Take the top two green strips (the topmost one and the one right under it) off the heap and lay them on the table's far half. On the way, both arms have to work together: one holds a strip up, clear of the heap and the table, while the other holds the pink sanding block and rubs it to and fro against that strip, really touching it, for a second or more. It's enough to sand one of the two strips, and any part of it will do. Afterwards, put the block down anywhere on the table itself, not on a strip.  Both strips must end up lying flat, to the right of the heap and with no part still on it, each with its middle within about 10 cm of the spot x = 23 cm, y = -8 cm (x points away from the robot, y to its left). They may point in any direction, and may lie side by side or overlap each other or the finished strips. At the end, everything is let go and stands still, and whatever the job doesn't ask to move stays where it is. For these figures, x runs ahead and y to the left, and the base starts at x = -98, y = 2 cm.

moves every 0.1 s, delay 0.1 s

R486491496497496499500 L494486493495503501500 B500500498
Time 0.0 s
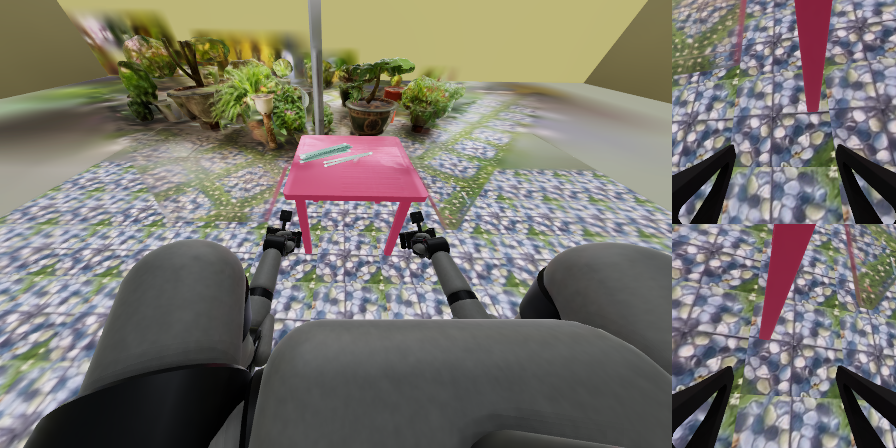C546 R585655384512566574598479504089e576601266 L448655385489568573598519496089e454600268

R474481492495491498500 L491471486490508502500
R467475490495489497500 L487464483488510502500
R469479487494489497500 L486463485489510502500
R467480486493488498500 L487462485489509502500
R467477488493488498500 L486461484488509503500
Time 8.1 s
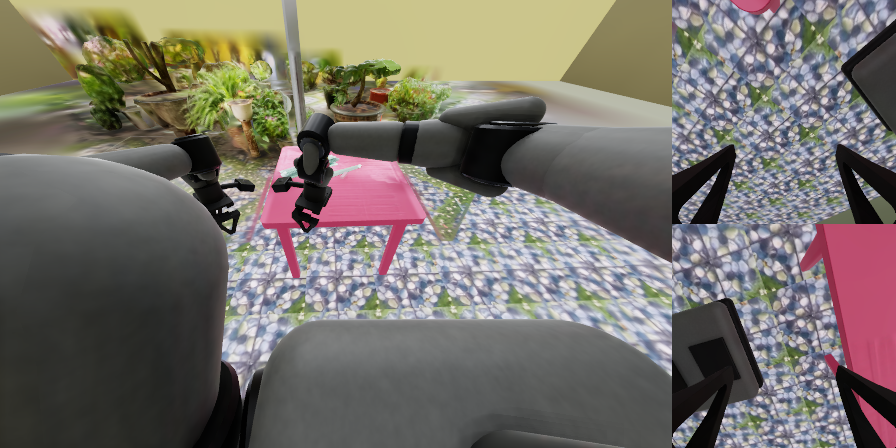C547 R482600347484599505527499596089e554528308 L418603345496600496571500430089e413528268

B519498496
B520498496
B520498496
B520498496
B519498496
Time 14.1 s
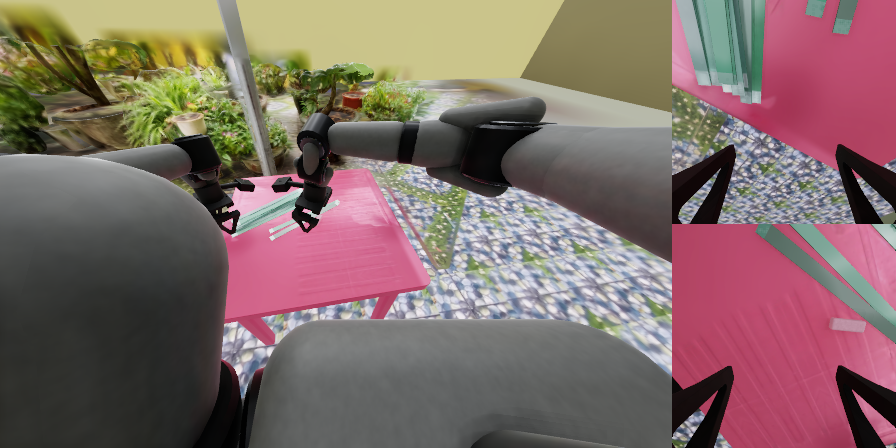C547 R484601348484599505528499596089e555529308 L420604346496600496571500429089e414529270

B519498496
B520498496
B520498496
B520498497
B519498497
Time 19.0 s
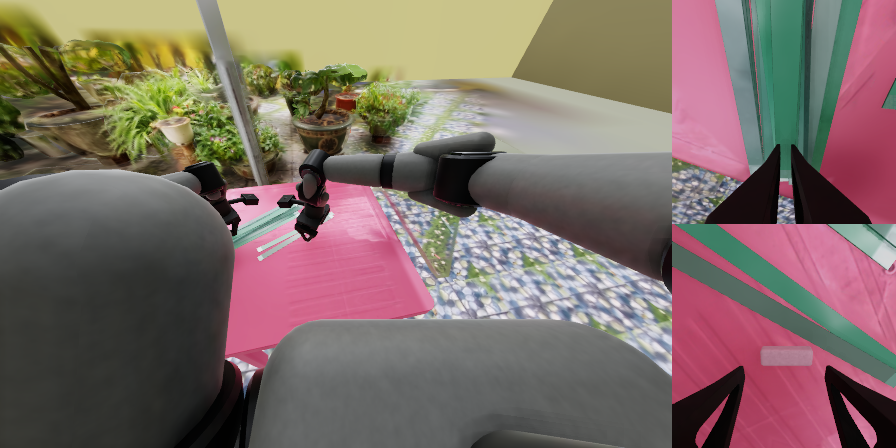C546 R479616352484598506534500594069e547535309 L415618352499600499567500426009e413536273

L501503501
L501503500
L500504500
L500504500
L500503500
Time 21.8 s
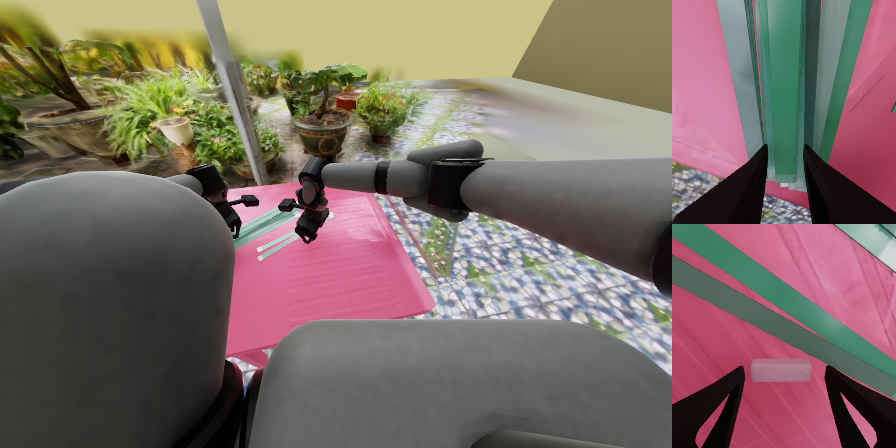C546 R478621354484598507534499594069e545537309 L415619352498600500567501426031e413537273

R499500498
R499500498
R499500498
hold
hold
hold
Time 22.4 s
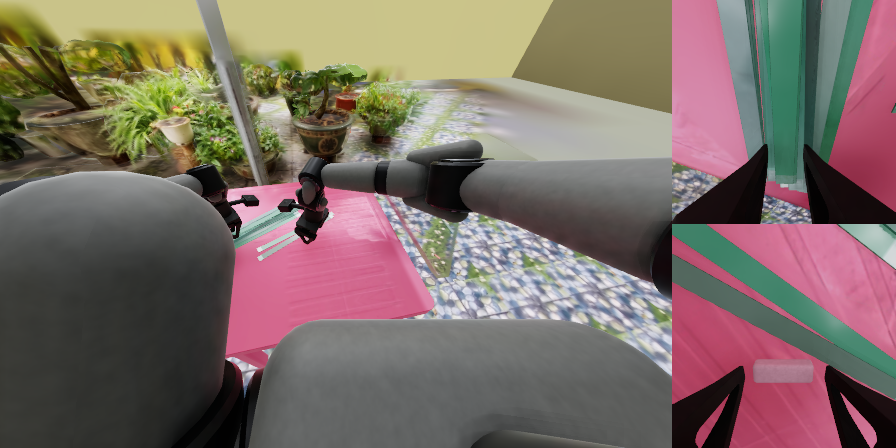C546 R478621354484598506534500594069e545537309 L415619352499600500567501426031e413537273

hold
L500501500
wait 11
R500500500500501500460 L500500500500500500469
R500500500500501500460 L500500500500500500469
R501500499500500500460 L500500500500500500483
R501500500500500500460 L500500500500500500484
R502500501500500500460 L500500500500500500484
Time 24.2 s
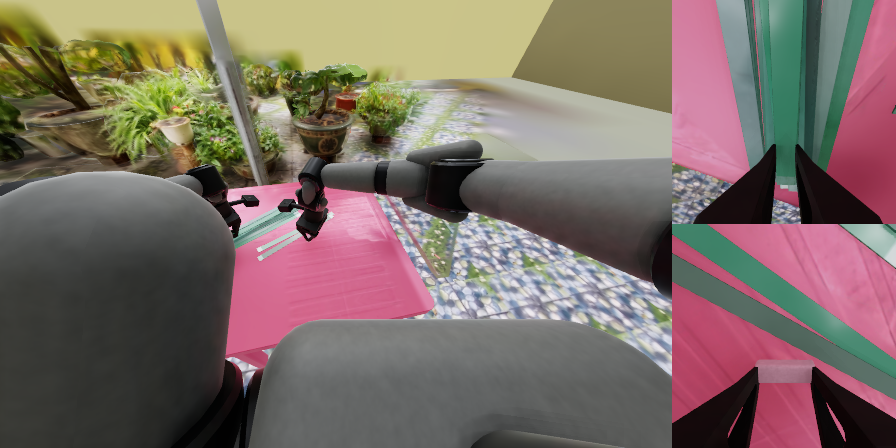C546 R478621353484598506534500594043e545537309 L415619352499600500567501426016e413538273

R501500500500500500460 L500500500500500500484
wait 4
R500486503503498503490 L500494500
R499472505506496506490 L500487500
R502464511510494509490 L502478500
R505464513513493510490 L503473500
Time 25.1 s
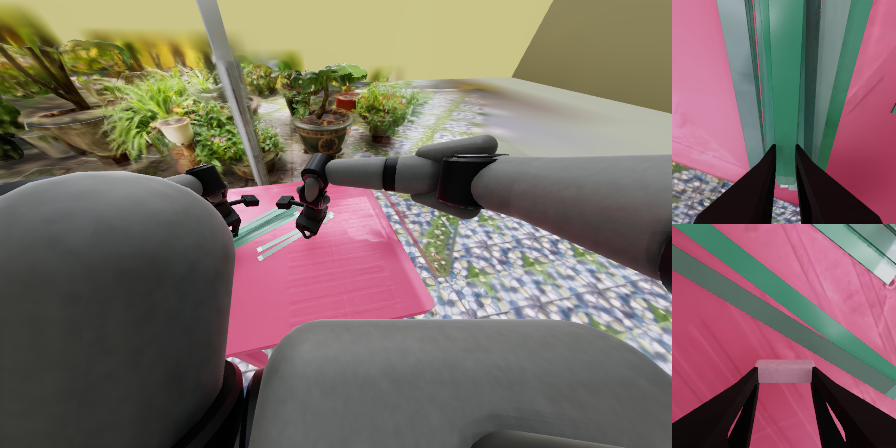C546 R477615353477597509529498596043e550535309 L415618352499600501567501426016e413537273

R509472512513493510490 L512471501499498497490
R510476512513493510490 L521476499497496493490
R510480511513493510490 L530482500497494491490
R510481511513493510490 L536485503498493490490
R509482510513492511490 L539486504499493489490
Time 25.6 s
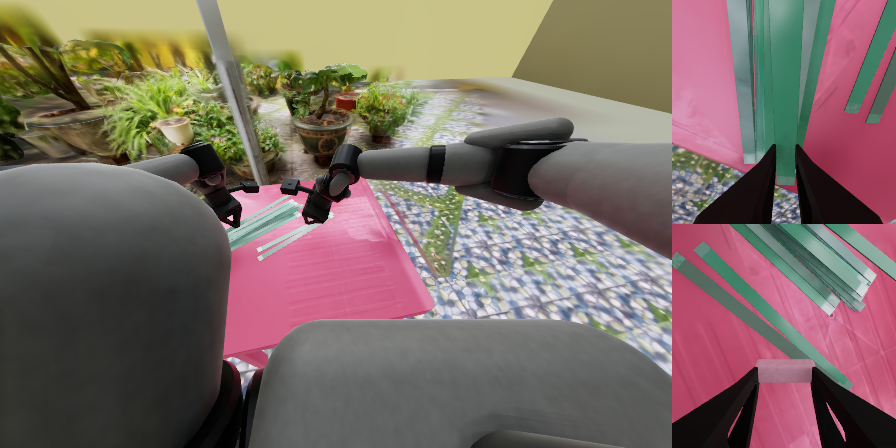C546 R478602357456586524517482597043e568530307 L422608353507600498573494432016e414533274

R510483509513492511490e531501490 L538486504499493489490
R510484508512492510490e529503489 L536488504498493490490
R509487506511492511490 L536490503498493490490
R507486506511492511490 L536489503499493490490
R508487505511492510490 L534489503499493490490
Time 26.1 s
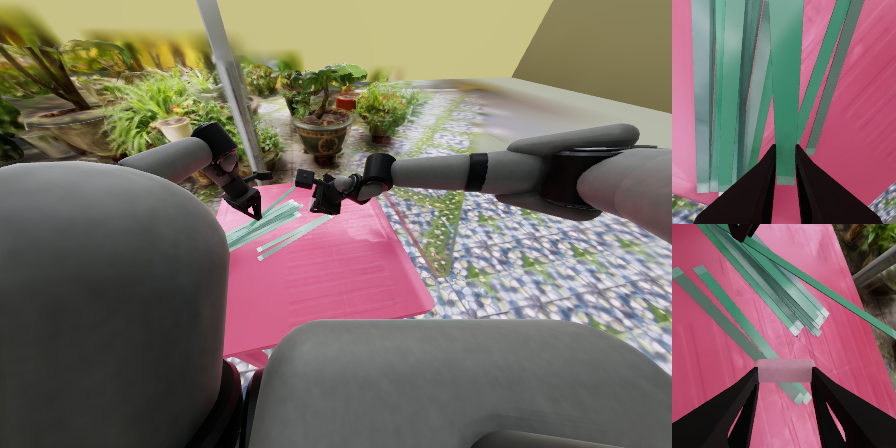C546 R481592362435568535509461592043e581530302 L440601355526597499579478443016e416537279

R506489505511491510490 L536494501497494490490e507511510
R504490505511491511490 L536494501497494490490e508514511
R502492506511492511490 L534490503498493490490
R502494509510493510490 L531489504499493491490
R501496507506496506490 L520496500498496495490
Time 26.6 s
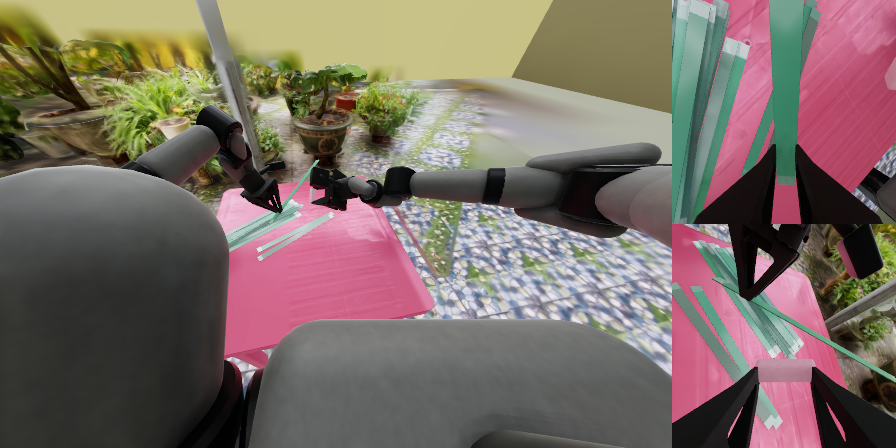C546 R482586364418546535504445583043e588534299 L458596357543590501580462454016e419543283

R494501509507496506490 L506499500
R487501512509494508490 L500499500
R487503510506495507490 Le498485498
R486503503503496504490 Le498482498
R487502503503498503490 L498496502
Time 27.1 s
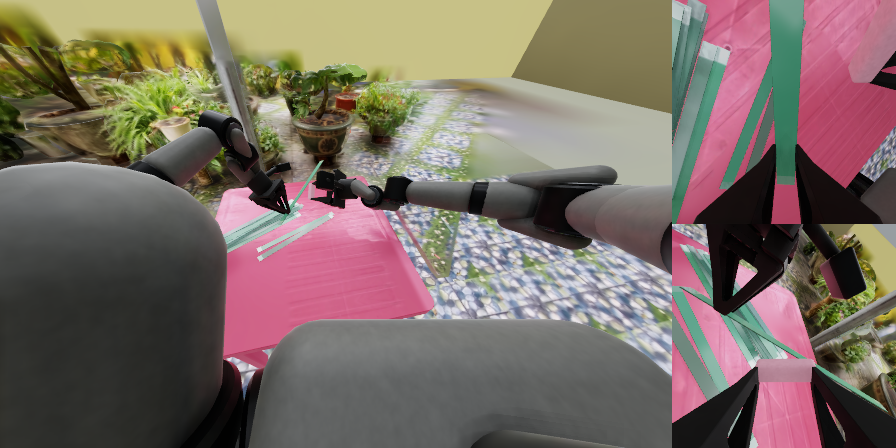C546 R480587369412533533505436576043e586542300 L462597356547588498580457457016e420542285

R487502503502498503490 L496494503
R490503503501498502490 Le499484498
R491502503502498502490 Le500480498
R490501502502498502490 L499498502
R490502501 L498498502
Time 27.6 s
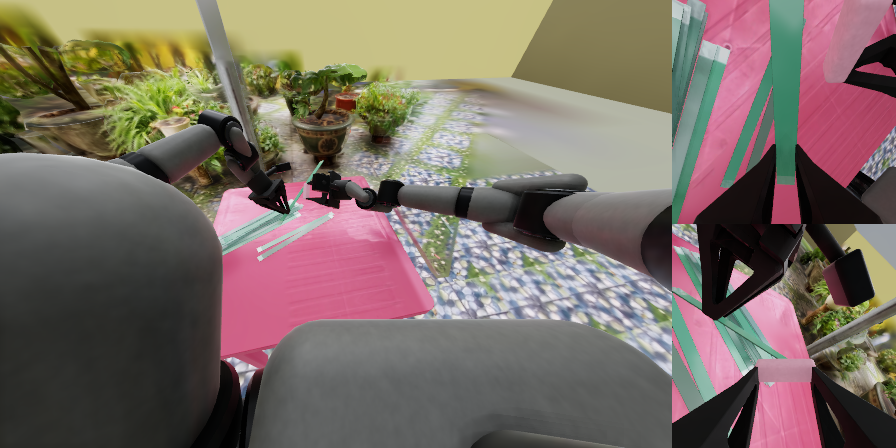C546 R476588371410529532505433574043e582546302 L462596356546589499580458456016e420537284

R491501501501499502490
R494499501 Le501485498
R497499500 Le501485499
R498498500 L500497501
R498498500 L500498502
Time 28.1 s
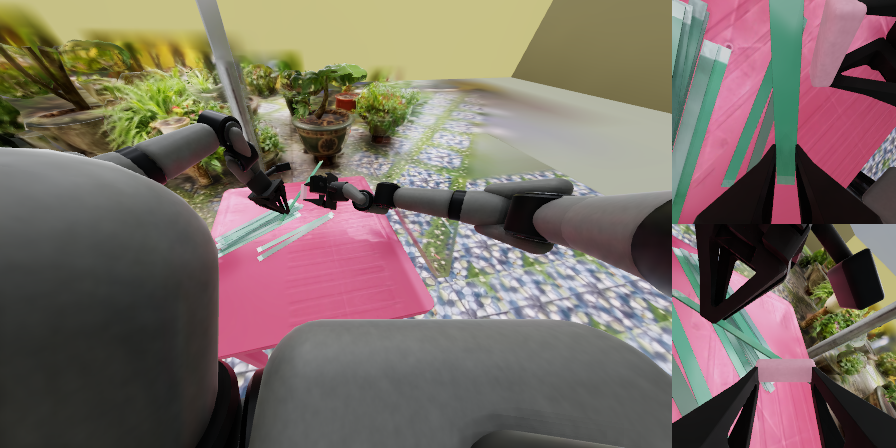C546 R474589371409527531505433574043e580548302 L462596356546589499580459457016e420534284

R498498500
R498498500
hold
hold
hold
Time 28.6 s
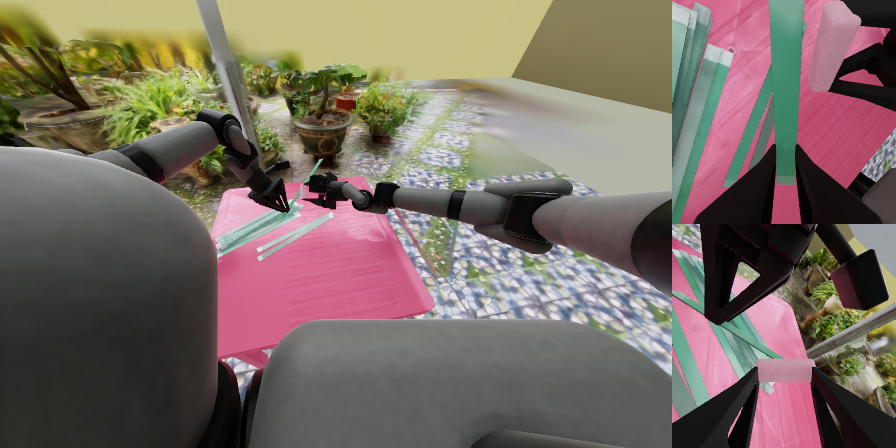C546 R473588371409527531505432573043e580548303 L462596357546589500580459457016e420533284

hold
R498500501
R497501502
R497501501
R497502500
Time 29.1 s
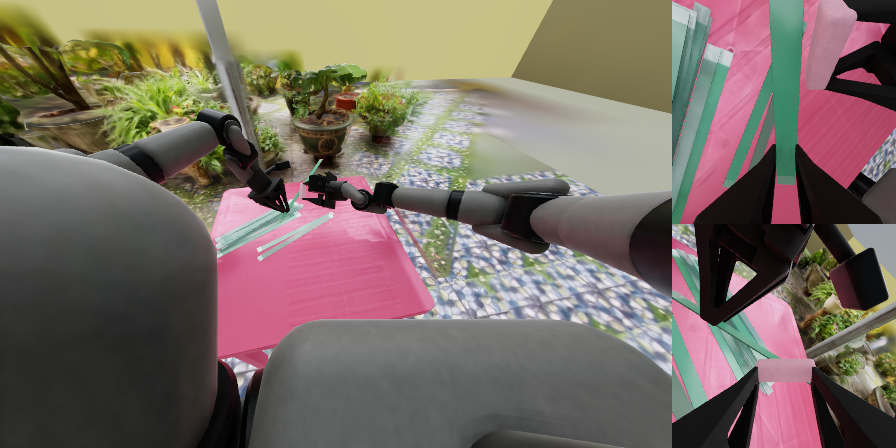C546 R473589372409526531506432573043e579548303 L462596357546589500580459457016e421533284

R497502501
R497502501
R497501501
R496502500
R496502500
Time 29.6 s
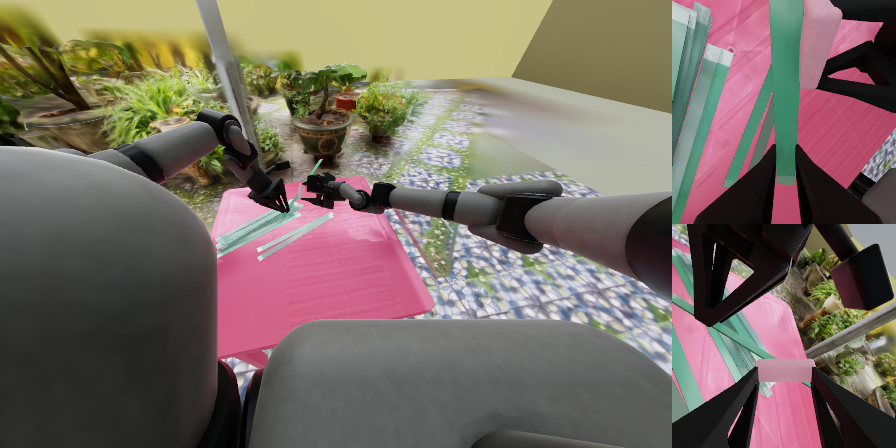C546 R472589373409526532506432573043e578549303 L462596357546589500580459457016e421533284

R496502500
R497502500
R500500500
R500500500
hold
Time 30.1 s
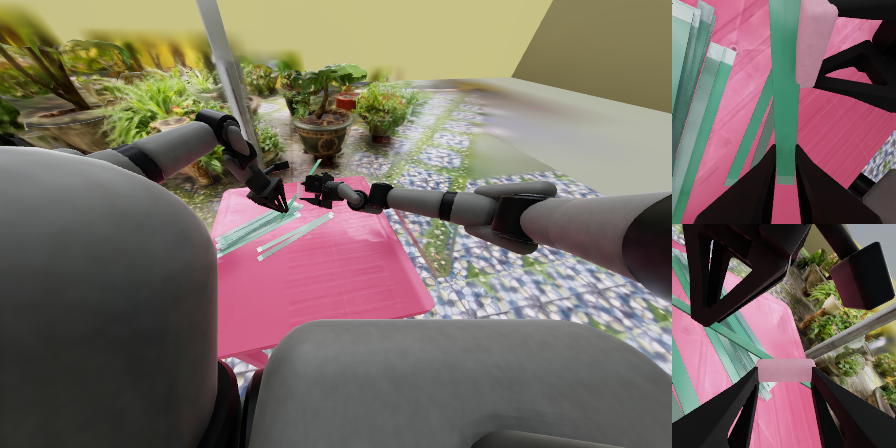C546 R471589373409526532506432573043e576550304 L461596357545589500580459457016e420533284

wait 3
R503499507
R504499515
R503499512
R498500502
R494503491
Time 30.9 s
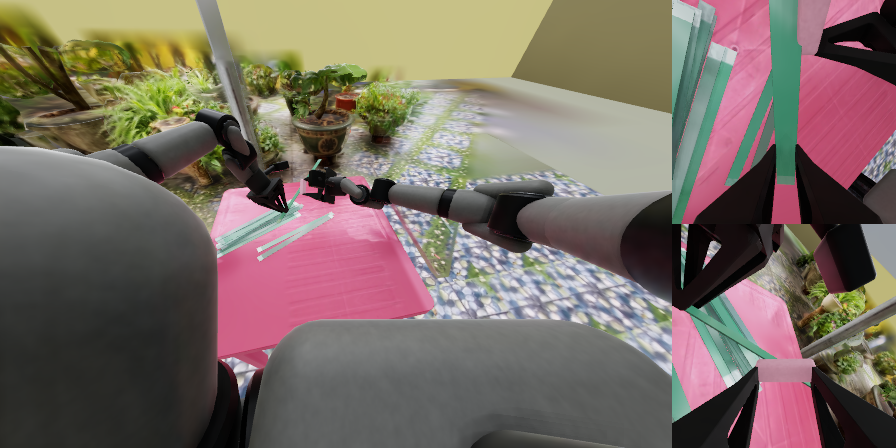C546 R473589378409526532506432573043e575550304 L461596357545589500581459457016e420533284

R490505484
R489506479
R492506481
R496505488
R499503495
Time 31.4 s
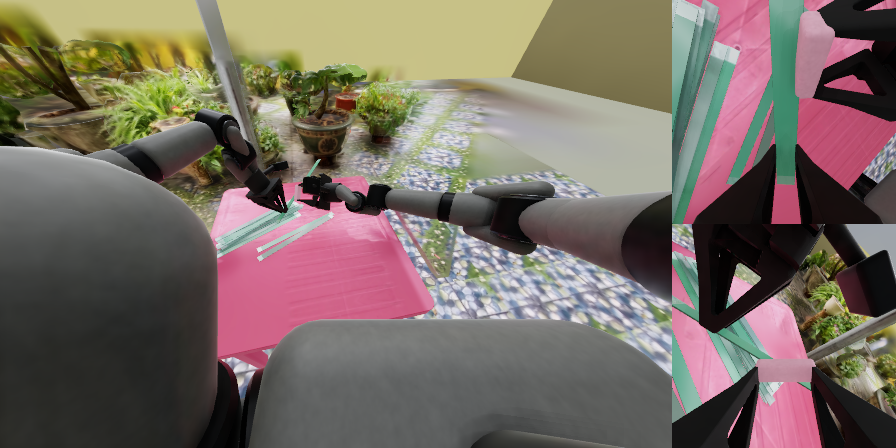C546 R469590371408526531506432573043e576550304 L460596357545590500581460457016e420533284

R503501505
R506499512
R508498518
R509497520
R504499509
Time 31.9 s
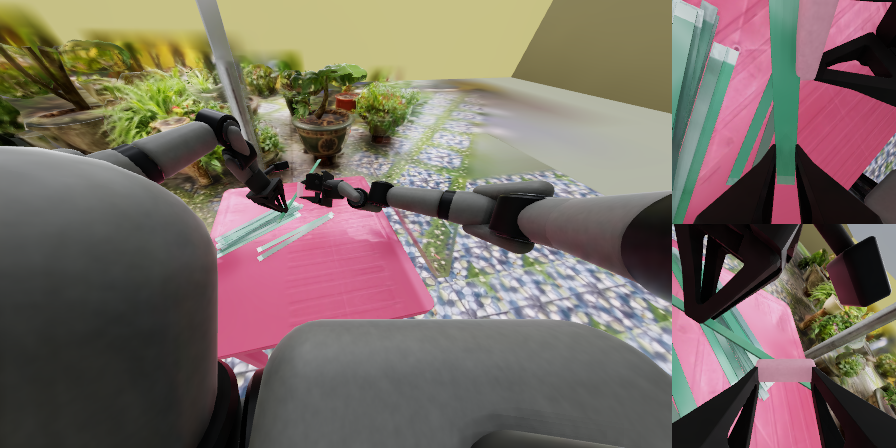C546 R471589376409526531506432573043e576550304 L460596357545589500581460457016e420533284

R500500501
R496503491
R493505485
R491506481
R492506481e505506496
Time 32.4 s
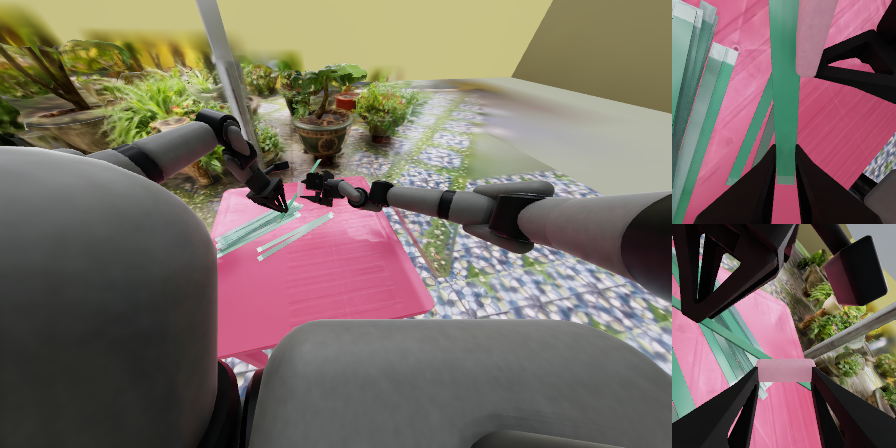C546 R470589374409526531506432573043e576550304 L460596357545589500581460457016e420533284

R495504488e504506497
R498503495
R504501506
R507500513
R509498517
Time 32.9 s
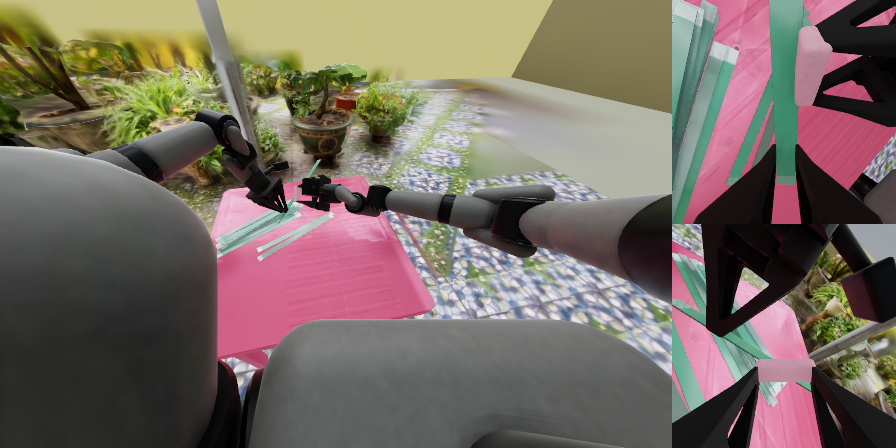C546 R469590371408526531505432573043e577551303 L460596357545589500581460457016e420533284

R507498514
R503498509
R500499505
R499500502
hold
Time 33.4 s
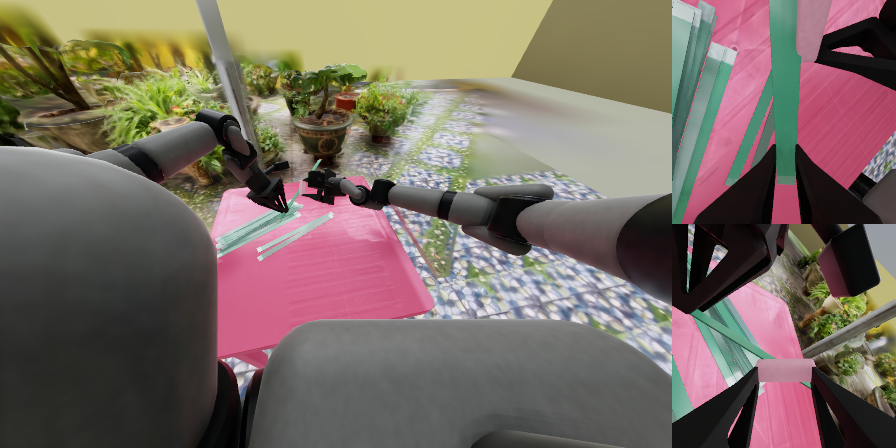C546 R472589377409526531506432573043e576551304 L461596357545589500581459457016e420533284

R498501497
R497501494
R497502492
R497503491
R497504493
R498503496
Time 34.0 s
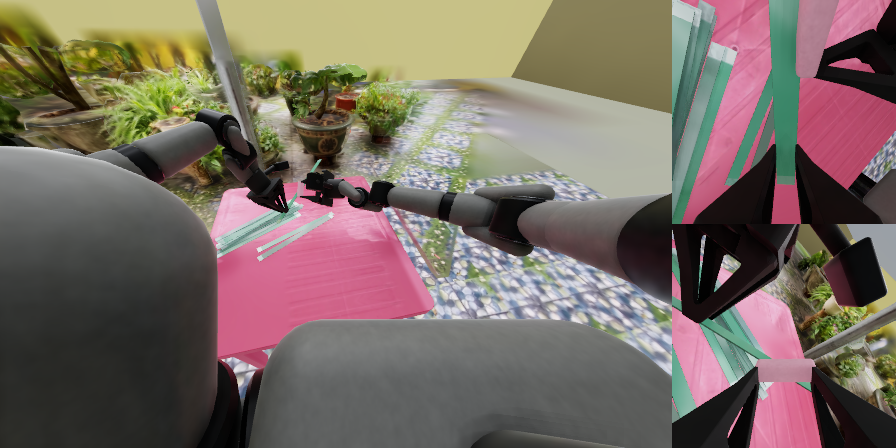C546 R471589375408526531506432573043e576551304 L461596357545589500581459457016e420533284

R499503497
R499502497
R499502497
R499503498
R500500500
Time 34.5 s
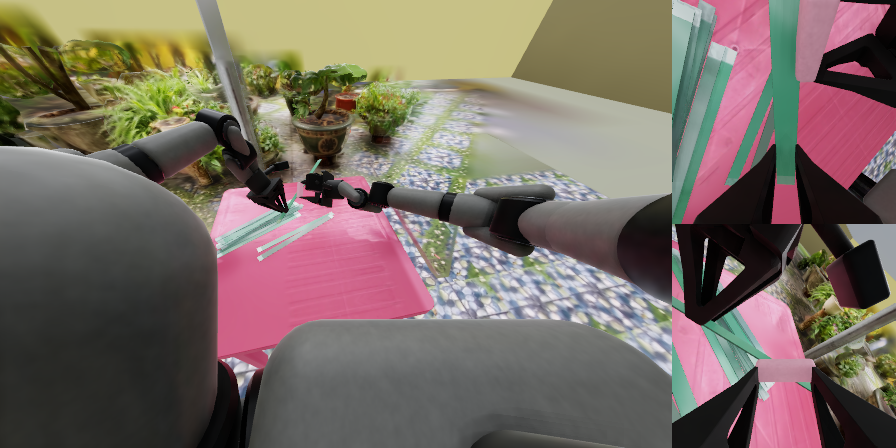C546 R471589374409526531506432573043e577551303 L461596357545589500581459457016e420533284

hold
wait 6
R512495493498501497490
R524489487495503494490
R524487494497503495490
R530491498496505492490 L497500500e501488498
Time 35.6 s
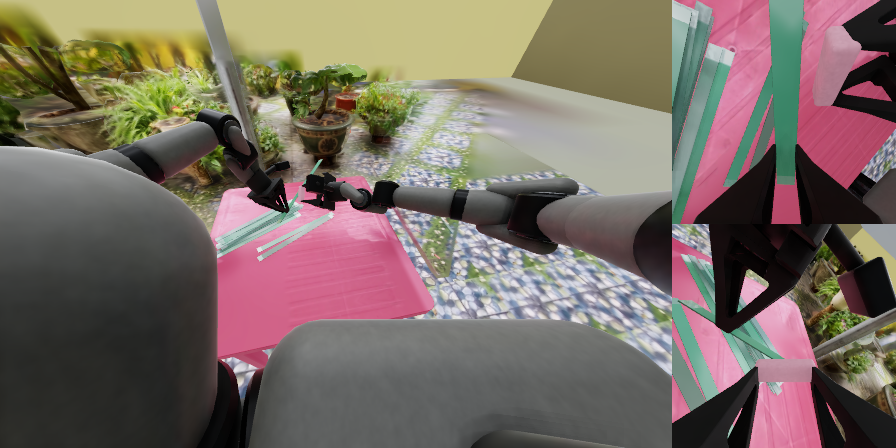C546 R474587369410531531503435576043e582546302 L461596357545589500580459457016e421533284

R532496489492505489490 L497500500e502486498
R525495490494503492490 L496498501
R525499495494505491490 L502501506501500503490
R526508490491506488490 L508509507500501507490
R526510486489506486490 L512512510500502510490
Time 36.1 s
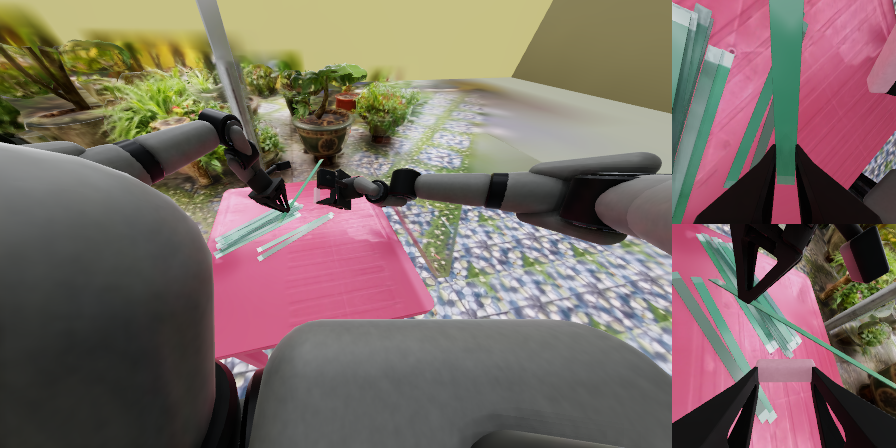C546 R486588364419550532500445584043e590535297 L462597358544590500581461456016e422530285

R526510490490506487490 L513511510501502510490e520493518
R525510489490506487490e506485493 L512511511501502511490e523489518
R525512488489506486490 L513510513501502512490
R524512487489506487490 L515509515502503512490
R523511488490506487490 L515513511500503512490
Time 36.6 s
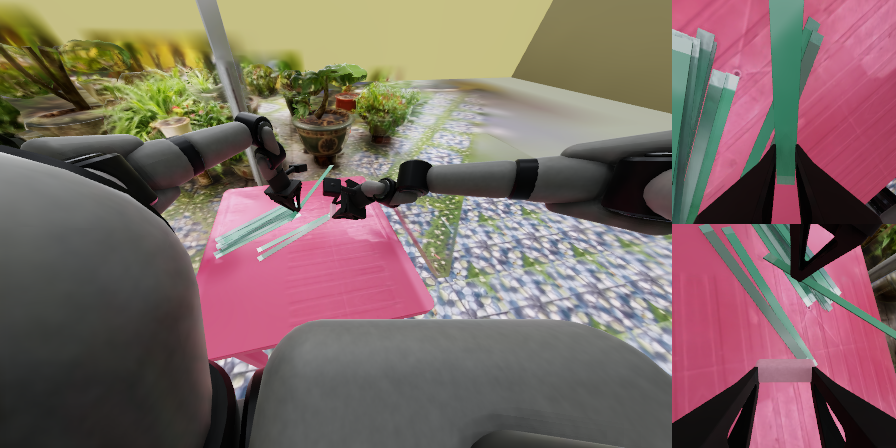C546 R498596356438574527498464593043e593527294 L469601364529596500585475454016e432531294

R524511488490506487490 L512515510500503513490e532494519
R523510488489506487490 L511514511500503514490e535490518
R521510487489506487490 L513512515502503513490
R520511486490506487490 L514512516503503513490
R518512486489505487490 L508520510501503512490
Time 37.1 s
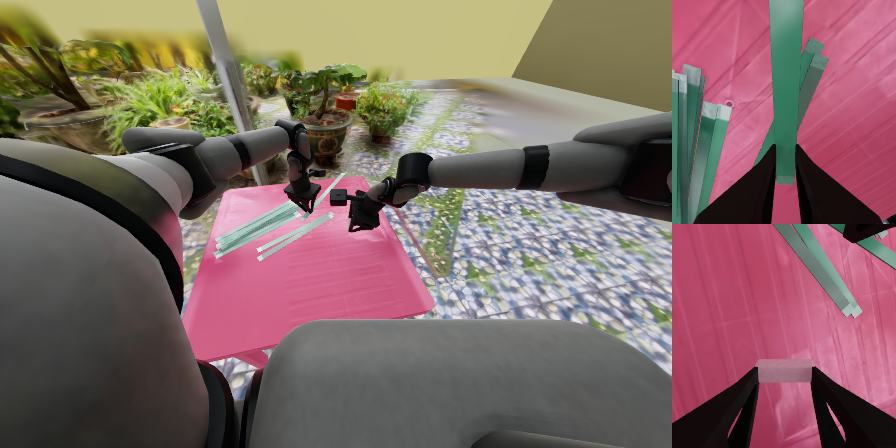C546 R511604348462591517503483599043e591521294 L477608370511599500586490450016e446532303

R519514487489505487490 L504524506500502510490e529501509
R515516491492504490490 L500523501500501506490e520499505
R509518493494503494490 L499516501
R506517496495502496490e496512506 L497509503
R504515496496502497490 L493508502
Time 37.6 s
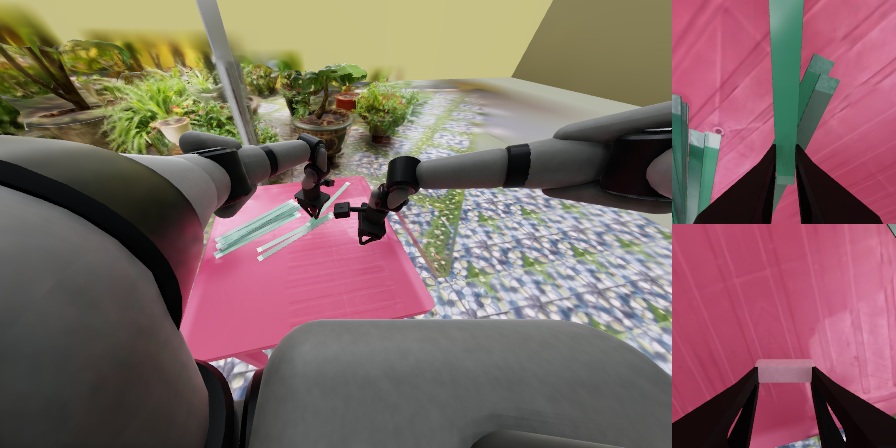C546 R520612343480598505509497600043e587521296 L480617372501600500586499448016e456534307

R501513498 L495507502
R498509502 L495508501e507495501
R498508503 L494507501e508494500
R498507504 L495504500
R498507503 L496500504
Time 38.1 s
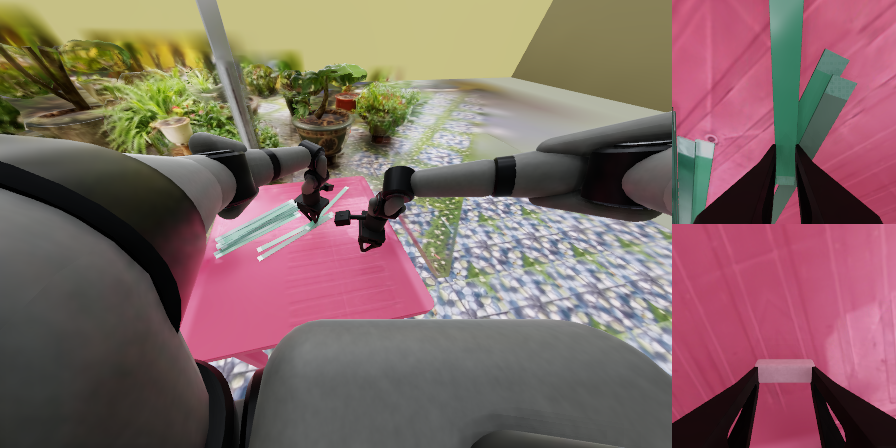C546 R521618341483598501510501599043e587525298 L480621371501600499586499448016e458535307

R498507503 L495502503
R498507503 L495503502
R497504504 L495503502
R497501504 L494501502
R497501503 L494500502
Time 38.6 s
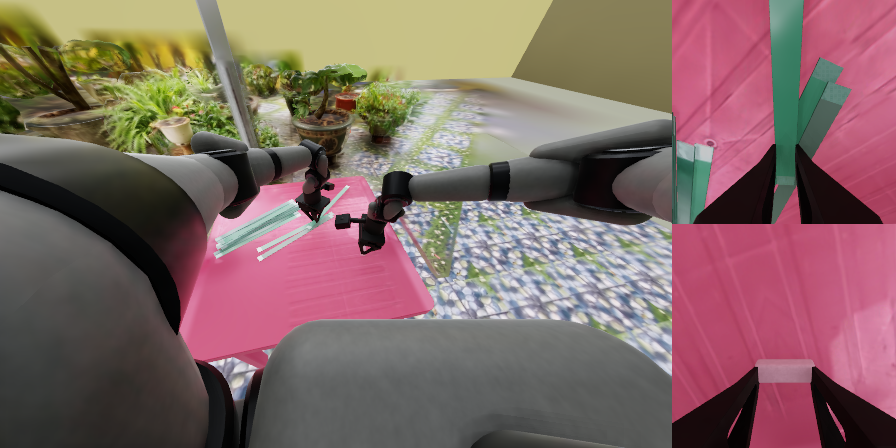C546 R521621341483599501510501599043e586527298 L481621372502600500586498449016e458535307

R497500503 L494500502
R497500503 L493500503
R497500503 L492500503
R498500503 L494501501
R499500502 L496500500
L497500500
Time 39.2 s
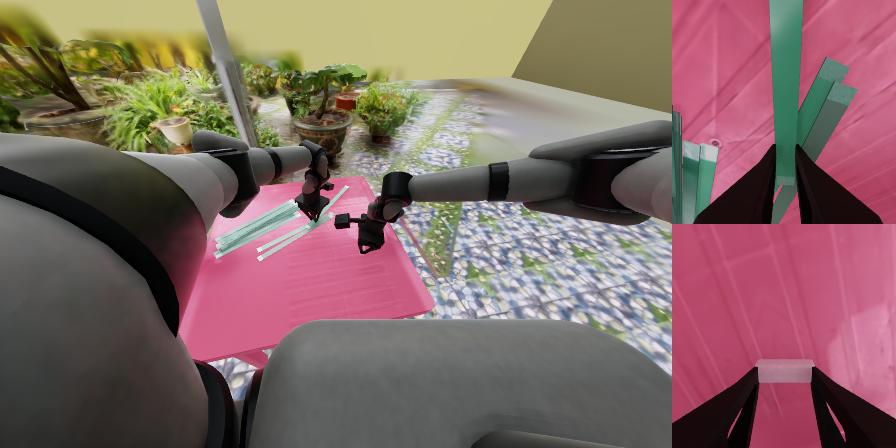C546 R521621341482598502510500599043e586527298 L480622372500600501585500448016e458534307

hold
hold
hold
hold
R500500500500500500526 L500500500500500500514
R500500500500500500526 L500500500500500500511
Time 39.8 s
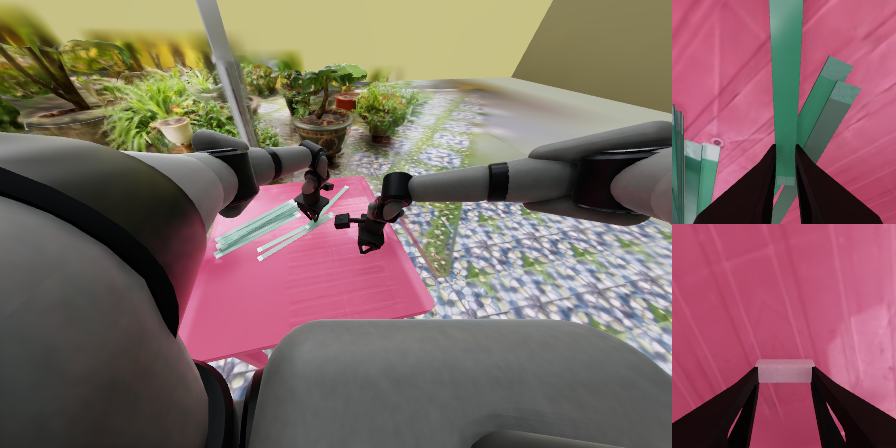C546 R521621341482598502510500599044e586527298 L479622372500600501585501448016e458534307

R500500500500500500523 L500500500500500500509
R500499501500500500505
hold
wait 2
R501488499 L501487500
R503477499 L501473500
